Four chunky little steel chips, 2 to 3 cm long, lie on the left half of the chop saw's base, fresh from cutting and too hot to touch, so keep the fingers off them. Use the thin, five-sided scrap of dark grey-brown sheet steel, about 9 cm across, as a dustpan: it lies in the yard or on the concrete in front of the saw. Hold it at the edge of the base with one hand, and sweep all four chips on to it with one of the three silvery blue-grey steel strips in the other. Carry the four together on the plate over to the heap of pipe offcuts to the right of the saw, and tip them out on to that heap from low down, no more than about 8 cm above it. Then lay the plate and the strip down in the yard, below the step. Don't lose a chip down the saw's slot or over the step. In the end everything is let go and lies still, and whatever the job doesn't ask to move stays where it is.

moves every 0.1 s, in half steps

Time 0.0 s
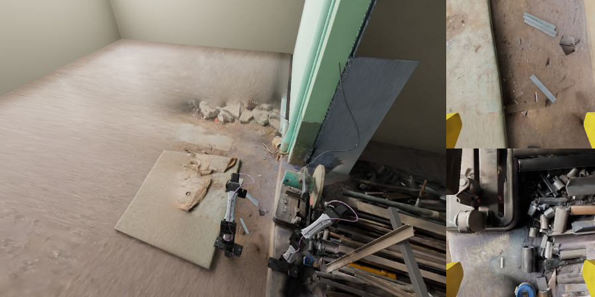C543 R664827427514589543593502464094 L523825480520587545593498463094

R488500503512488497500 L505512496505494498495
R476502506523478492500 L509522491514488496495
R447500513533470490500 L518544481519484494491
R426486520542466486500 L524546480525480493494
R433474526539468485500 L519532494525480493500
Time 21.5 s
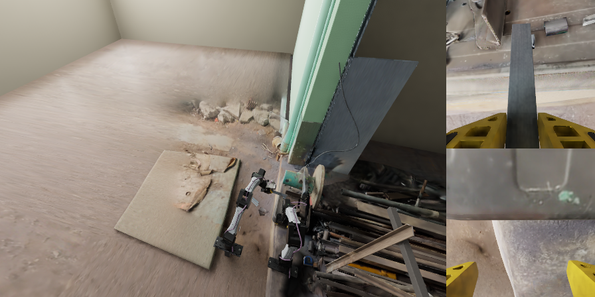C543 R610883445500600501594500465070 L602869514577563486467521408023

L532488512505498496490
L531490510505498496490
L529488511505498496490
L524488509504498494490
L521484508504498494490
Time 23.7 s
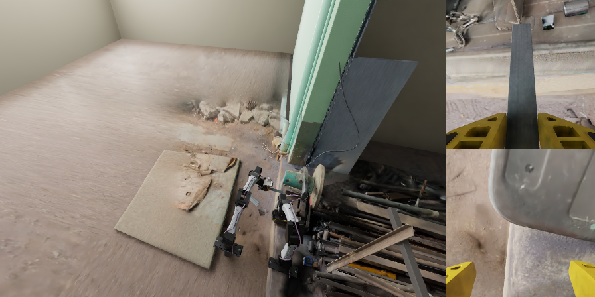C543 R604875452501600504600499492074 L595869522577564492473521406023

R455480527489462500500 L443470504498492495490
R449478534491460500505 L439454506499490494490
R449478532489458500505 L430440516505486491490
R453484528489462500500 L437436515505488491490
R452496535491460500500 L431442518505484491490
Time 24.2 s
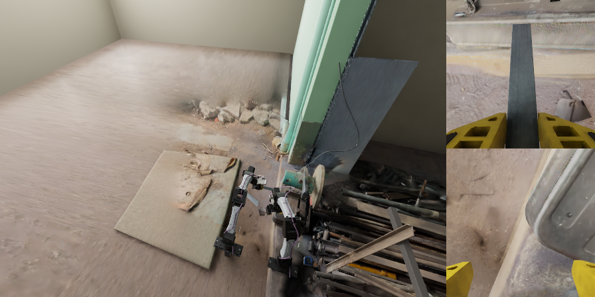C543 R595869462501600504599498516078 L582869526576564498482519403023

R452506539488458499500 L429448519502484490490
R457512537488462499500 L441456511500486491490
R461528544491458500500 L437454515500484491490
R467540543491456500500 L433452517500482491490
R472540541491460500500 L441452511500486491490
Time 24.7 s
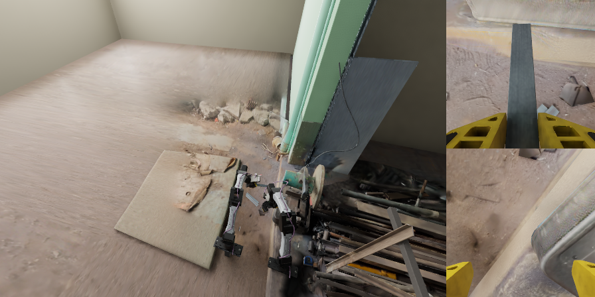C543 R589871472501600503592498538078 L568868532576564507495517402023

R472554545493456499506 L440450514500484491490
R473564547493452499506 L442452513500482491490
R477556541496460500500 L458454504500486491490
R479564547498456501500 L470454501501484493490
R481568550498452501500 L479454498501480493490
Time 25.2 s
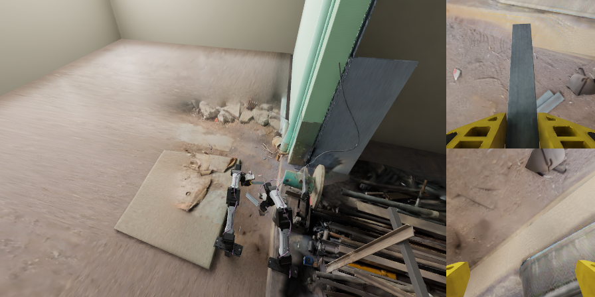C543 R587880480501600500581499559084 L557867536576564515508514401023

R481558546500460500500 L486456498503484492490
R482570548498456501505 L491458500505488496490
R485576544498454501505 L496460502507494497490
R485566540499460503500 L495466498505496498490
R488574541498456501500 L496468495505498498490
